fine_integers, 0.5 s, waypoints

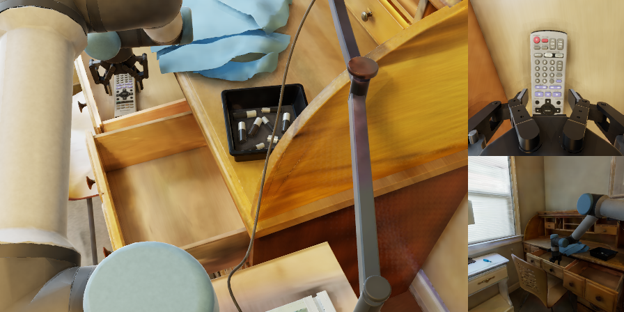R 776 -88 -105, -5 1 -100, -21 -98 0, 63. Camera -212 1 854, 57 -22 -79, -36 -93 0
77558,-8807,-10540,-31207,3341,819,6319

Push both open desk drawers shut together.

74864,-6036,586,-30691,9069,-436,6421
